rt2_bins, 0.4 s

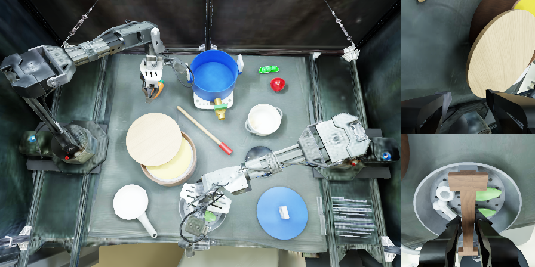R -194 5 54, -25 7 -97, -33 -95 1, 16. L 147 200 152, -57 11 -81, -81 -25 53, 39. Camera -211 12 924, 29 1 -96, 2 -100 0

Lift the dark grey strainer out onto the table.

0 128 128 128 128 128 128 255 139 92 143 124 72 123 92
